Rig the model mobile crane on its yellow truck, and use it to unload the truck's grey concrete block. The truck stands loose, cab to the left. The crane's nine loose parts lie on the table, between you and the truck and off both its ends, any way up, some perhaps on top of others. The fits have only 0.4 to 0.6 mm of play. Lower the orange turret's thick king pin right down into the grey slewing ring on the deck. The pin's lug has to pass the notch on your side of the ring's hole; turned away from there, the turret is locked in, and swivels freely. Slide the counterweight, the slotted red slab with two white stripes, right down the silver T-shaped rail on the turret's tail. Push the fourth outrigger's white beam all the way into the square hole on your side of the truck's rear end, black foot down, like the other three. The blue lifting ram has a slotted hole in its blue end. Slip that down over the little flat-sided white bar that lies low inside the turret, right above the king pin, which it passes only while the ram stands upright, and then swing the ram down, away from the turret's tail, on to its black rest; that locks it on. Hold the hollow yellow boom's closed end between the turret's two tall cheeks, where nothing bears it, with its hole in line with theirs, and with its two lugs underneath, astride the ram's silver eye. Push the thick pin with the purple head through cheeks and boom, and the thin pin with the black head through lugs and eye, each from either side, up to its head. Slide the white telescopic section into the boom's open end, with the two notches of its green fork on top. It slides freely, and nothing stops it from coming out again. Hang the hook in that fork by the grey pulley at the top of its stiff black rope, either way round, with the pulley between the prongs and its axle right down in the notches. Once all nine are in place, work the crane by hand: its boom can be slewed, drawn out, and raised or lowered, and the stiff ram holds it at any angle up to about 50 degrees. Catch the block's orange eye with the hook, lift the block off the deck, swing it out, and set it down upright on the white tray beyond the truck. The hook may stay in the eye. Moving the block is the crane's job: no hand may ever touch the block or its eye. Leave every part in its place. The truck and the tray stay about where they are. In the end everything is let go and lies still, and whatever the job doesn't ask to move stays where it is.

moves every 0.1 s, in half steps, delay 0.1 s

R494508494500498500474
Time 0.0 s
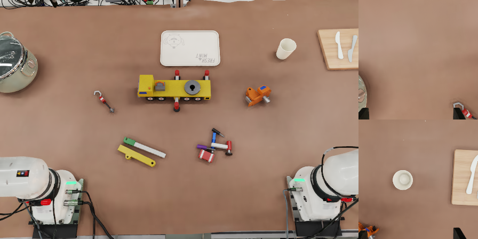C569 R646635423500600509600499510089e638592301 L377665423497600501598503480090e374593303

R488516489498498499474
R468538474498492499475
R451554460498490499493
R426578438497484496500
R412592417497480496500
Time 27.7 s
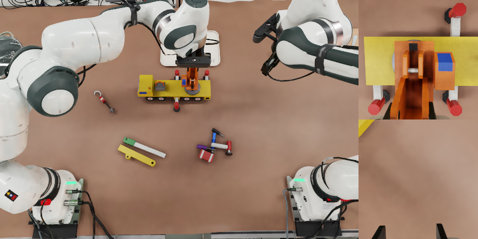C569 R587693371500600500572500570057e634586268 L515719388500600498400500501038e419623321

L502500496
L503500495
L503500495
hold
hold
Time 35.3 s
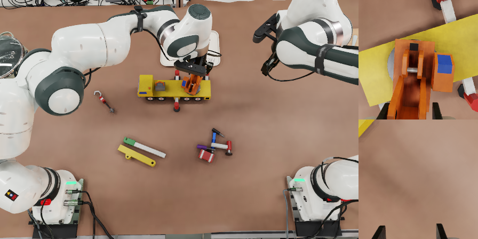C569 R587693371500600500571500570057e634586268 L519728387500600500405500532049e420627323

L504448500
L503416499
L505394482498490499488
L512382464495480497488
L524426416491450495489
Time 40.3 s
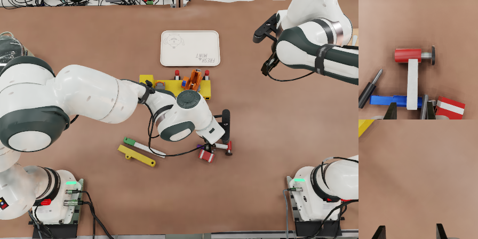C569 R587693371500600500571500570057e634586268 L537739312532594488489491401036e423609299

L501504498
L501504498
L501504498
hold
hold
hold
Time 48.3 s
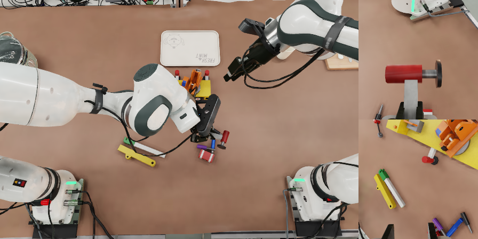C569 R541676351439576478569564533040e636586266 L529695306557579475460500408015e395590283

R406480464465516524500 L423444572518518475490
R400482463461516527500 L411444600520520470490
R390480460456516529500 L397442626521524464490
R412492469462512521500 L399452648524522463490
R433500481470508514500 L409464655522522459490
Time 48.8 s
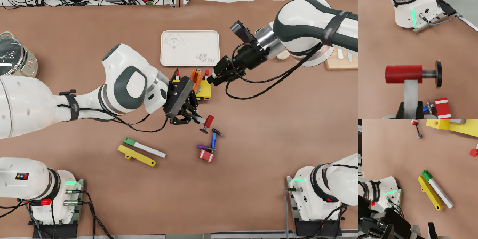C569 R524669343423557472556582513040e635586268 L514686323569568473449518416015e391587271

R457506491479504505500 L432478641517518464490
R473508499486502501500 L454488625513516466490
R481508501489500499500 L480496593509512475490
R483508502490500497500 L499496570503510481490
R483508502490500497500 L511494544500506487490
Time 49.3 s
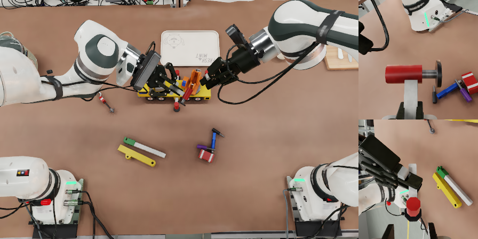C569 R521669342421553470554584508040e634586270 L502684344577557472446537424015e388587277

R483508502490500497500 L513494527499504493490
R484506505492500498500 L510494519
R487506507494500499500 L506494514
R492504507 L506496514
R498502504 L504496514
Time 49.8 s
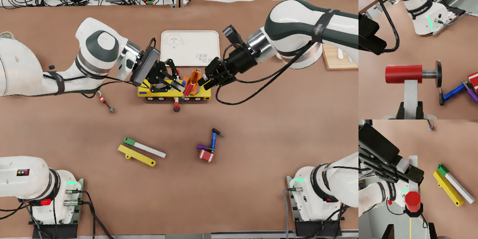C569 R519670342421553468554584504040e633586272 L503684346579555472446538425015e387587282

R500498500 L502498513
R504496497 L501502512
R504496497 L498504508
R505496496 L498506504
R505498496 L497504501
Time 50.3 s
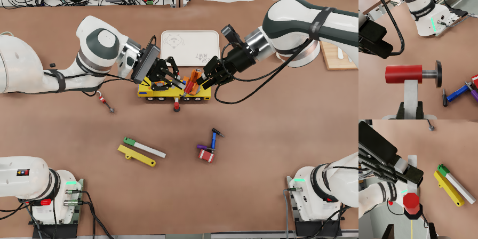C569 R518670343421552468554584504040e632586274 L504683348579553471447538424015e387588284

R505498496 L496502498
R505498496
R505498496
R505498496
R505498496
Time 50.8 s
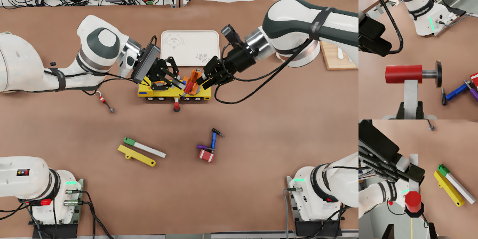C569 R518670343421552468554584504040e632586274 L504684348579554471446538425015e387588285

R505498496
R505500496
R505502496
R505504496
R504504497
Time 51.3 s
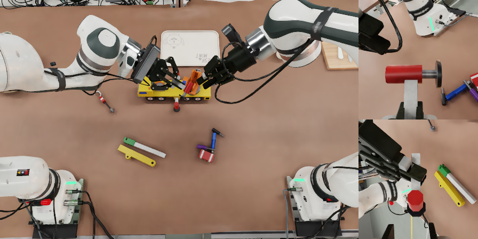C569 R519670342421552468554584504040e633586273 L504684348579554471446538425015e387588285

R503504499
hold
hold
hold
hold
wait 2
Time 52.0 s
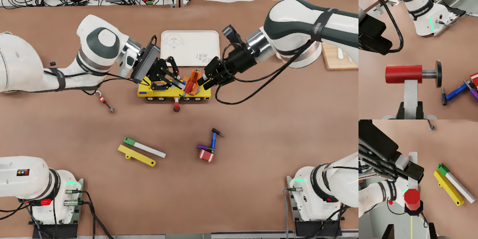C569 R519670342421552468554584504040e633586273 L504683348579554471446539425015e387588284

hold
L499504497
R491504504 L499504497
R485510508 L498504499
R467522512
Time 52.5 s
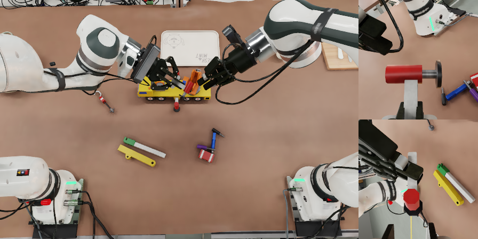C569 R519670342421553468554584504040e632586273 L504683348579554471446538425015e387588284

R448534518499502502500
R435542516
R426544511
R427538509497500505500
R433532507499500506500
